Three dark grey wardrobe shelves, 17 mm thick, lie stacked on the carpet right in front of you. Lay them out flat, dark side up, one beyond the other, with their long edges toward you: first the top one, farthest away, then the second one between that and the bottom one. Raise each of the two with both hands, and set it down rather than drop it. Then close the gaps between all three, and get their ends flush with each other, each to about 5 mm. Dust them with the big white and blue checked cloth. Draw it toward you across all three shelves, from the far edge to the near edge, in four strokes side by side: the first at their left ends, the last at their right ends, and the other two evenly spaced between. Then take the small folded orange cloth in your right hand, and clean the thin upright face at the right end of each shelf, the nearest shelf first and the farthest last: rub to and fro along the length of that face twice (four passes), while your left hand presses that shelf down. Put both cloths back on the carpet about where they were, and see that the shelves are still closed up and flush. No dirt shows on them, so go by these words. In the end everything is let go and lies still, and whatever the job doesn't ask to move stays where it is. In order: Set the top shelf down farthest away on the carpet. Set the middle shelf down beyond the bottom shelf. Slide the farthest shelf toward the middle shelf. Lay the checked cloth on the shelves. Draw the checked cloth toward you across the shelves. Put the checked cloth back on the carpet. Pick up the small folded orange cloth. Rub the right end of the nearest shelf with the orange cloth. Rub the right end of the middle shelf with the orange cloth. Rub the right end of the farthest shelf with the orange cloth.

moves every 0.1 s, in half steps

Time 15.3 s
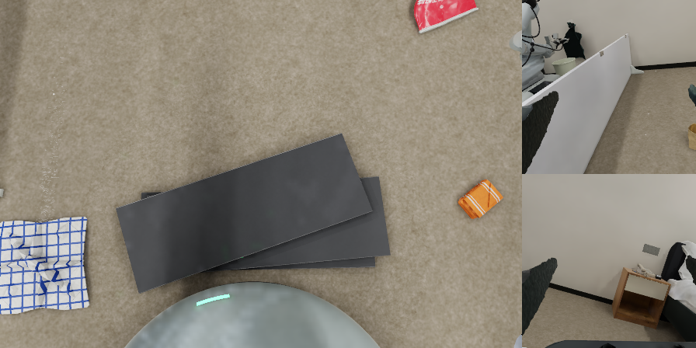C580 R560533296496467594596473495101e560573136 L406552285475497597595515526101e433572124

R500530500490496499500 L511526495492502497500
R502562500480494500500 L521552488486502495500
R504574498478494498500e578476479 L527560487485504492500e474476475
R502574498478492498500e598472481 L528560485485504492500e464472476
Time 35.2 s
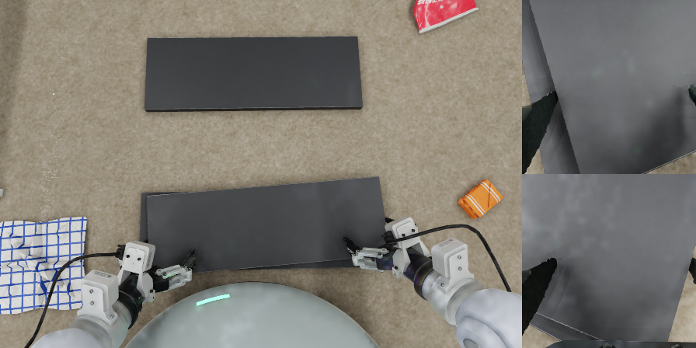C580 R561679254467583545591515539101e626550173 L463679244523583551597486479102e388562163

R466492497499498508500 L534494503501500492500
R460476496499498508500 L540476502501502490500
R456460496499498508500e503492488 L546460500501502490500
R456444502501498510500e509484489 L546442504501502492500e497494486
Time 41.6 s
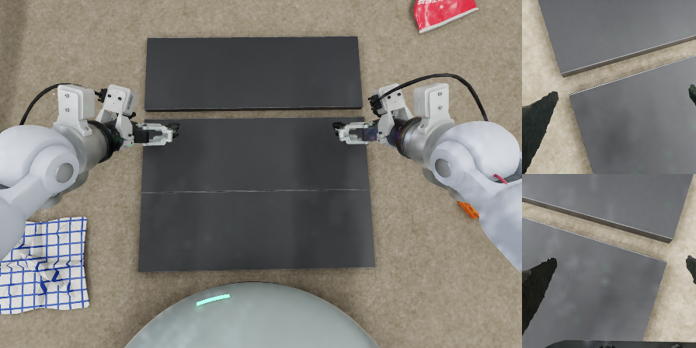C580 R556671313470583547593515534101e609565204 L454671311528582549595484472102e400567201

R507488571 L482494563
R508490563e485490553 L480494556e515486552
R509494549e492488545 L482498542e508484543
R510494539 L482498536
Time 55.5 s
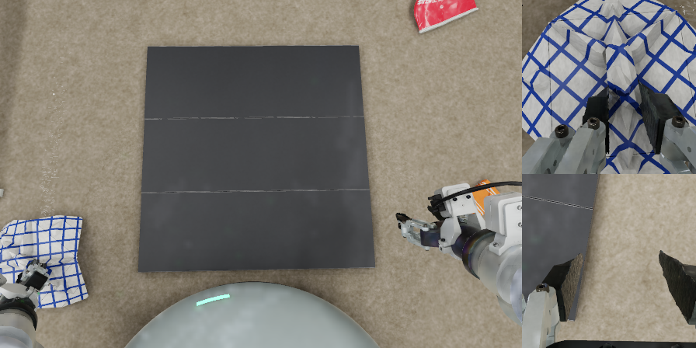C580 R578657260493594534598501518064e637529189 L397670234459584536567501574024e384554150

L544454569504516498490
L544472569504518498490
L539484556502516500490e515522513
L539488556502516500490e519526516
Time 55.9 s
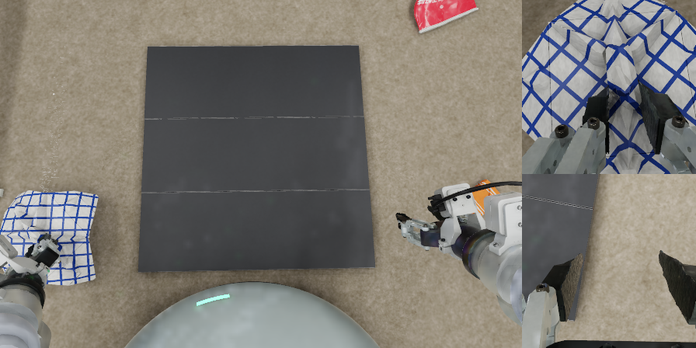C580 R578657260493594534598501518064e637529189 L405664247464583542575500566024e385556154

L535490556502514500490
L529490553502512500490
L524494539502510500490
L519496530502508500490
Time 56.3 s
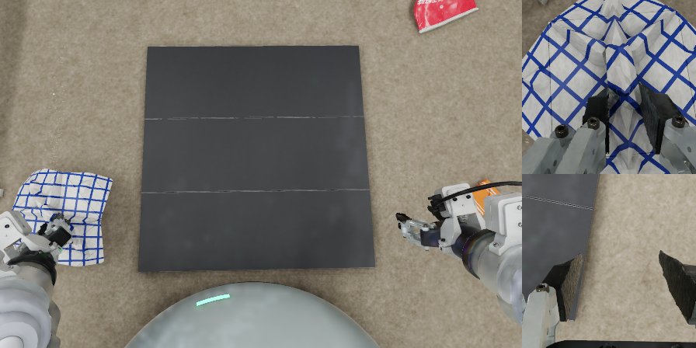C580 R578657260493594534598501518064e637529189 L410663256467583546580499559024e387559158

L518498524500508500490
L516496524500506500490
L512496519502504500490
L511498515502504500490
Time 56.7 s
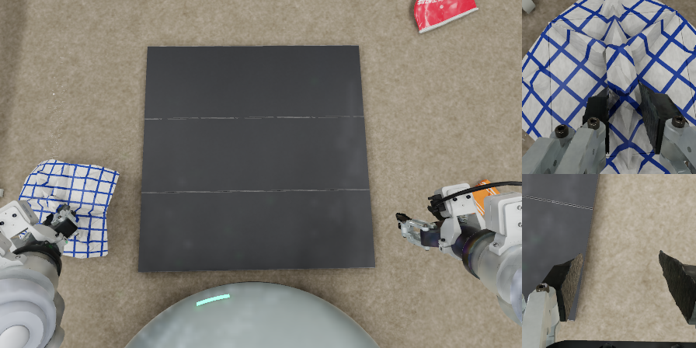C580 R578657260493594534598501518064e637529189 L413662260468582547582499557024e388561160

L511498513
L510496517500504500490
L509498515500506500490
L507498511
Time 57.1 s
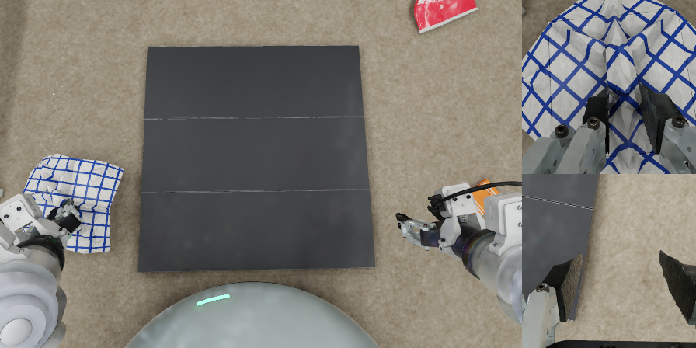C580 R578657260493594534598501518064e637529189 L414662262470583548584499554024e388561161

L503498506
L502498504
hold
hold
L517500528502508500490
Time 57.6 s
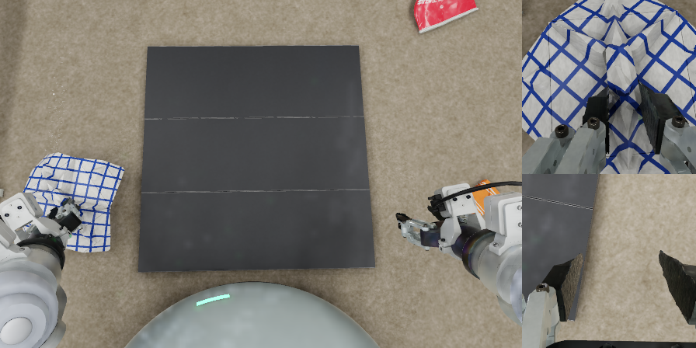C580 R578657260493594534598501518064e637529189 L415662263471582548585499553024e389562162

L533500553502514500490
L540498564502516500490
L536500562502516500490
L538502562502516500490
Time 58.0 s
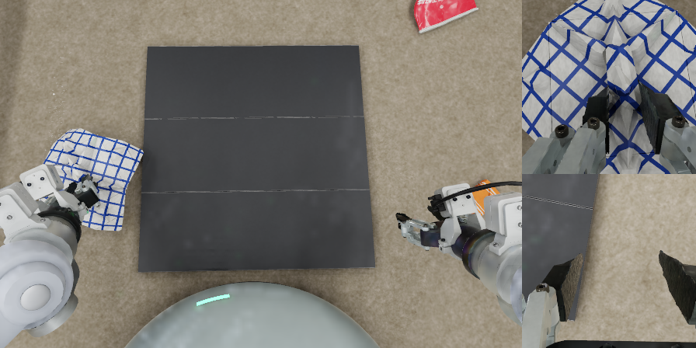C580 R578657260493594534598501518064e637529189 L423662276476582553590499543024e392566169

L536502562502516502490
L536500562502518502490
L536500562500518500490
L536500562500516500490e525518535
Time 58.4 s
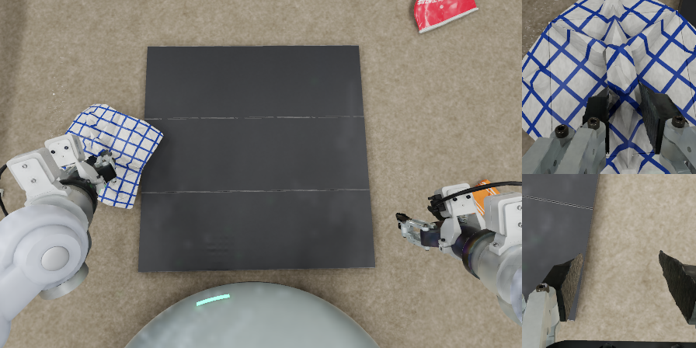C580 R578657260493594534598501518064e637529189 L430662287482581555595499532024e395568177

L536500562502516500490e529518535
L536502560502516500490
L532500561502516502490
L536500562502516500490
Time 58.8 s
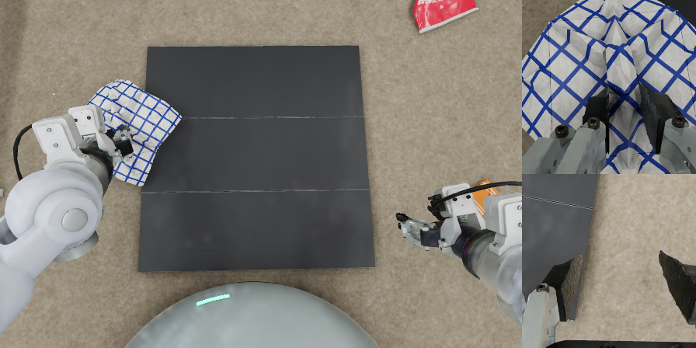C580 R578657260493594534598501518064e637529189 L438661300489581558598499520024e400571185

L536502562502516500490
L532502561502516502490
L534502560500516502490
L534502560500516500490
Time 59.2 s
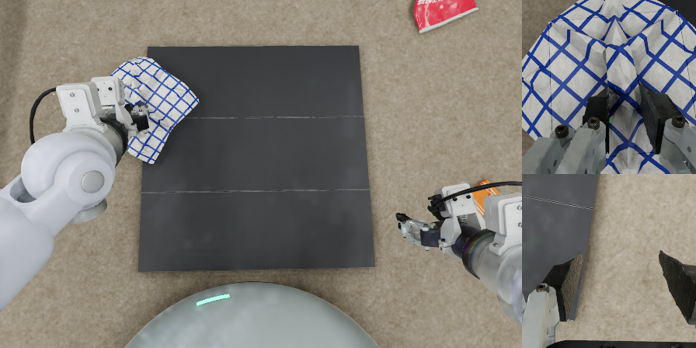C580 R578657260493594534598501518064e637529189 L447661314497580560600499507024e404571197

L534502562502516500490
L532502559502516502490
L534502560500516502490
L534502562500516502490
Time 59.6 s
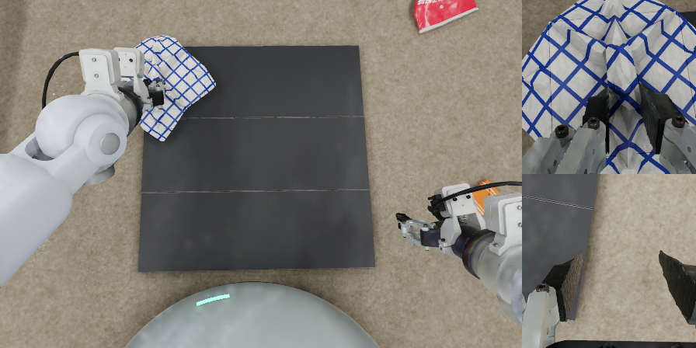C580 R578657260493594534598501518064e637529189 L455661327504579561600499494024e410570208

L528508565502514502490
L522514564502512500490e534480564
L515516558500510500490e534478560
L501528556
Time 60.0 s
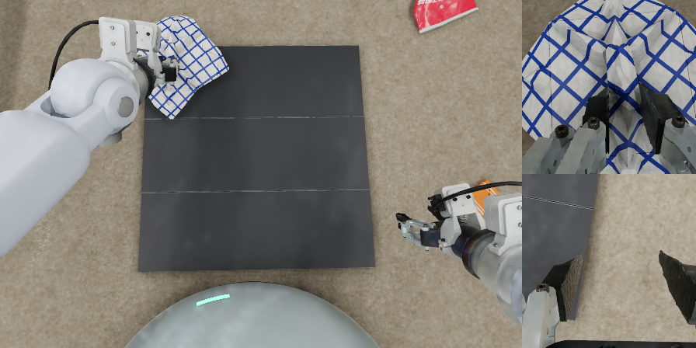C580 R578657260493594534598501518064e637529189 L461663340510578561599499485024e417566221

L496540558
L490540545
L483542529
L484550519
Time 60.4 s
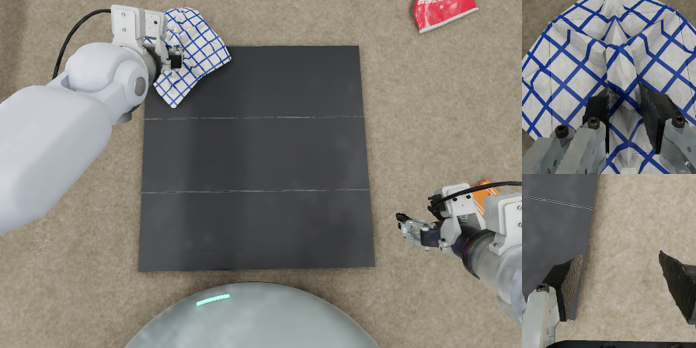C580 R578657260493594534598501518064e637529189 L461671348510578561599499485024e429564229

L491546505
L488536497
L487520469
L492512441498500502490
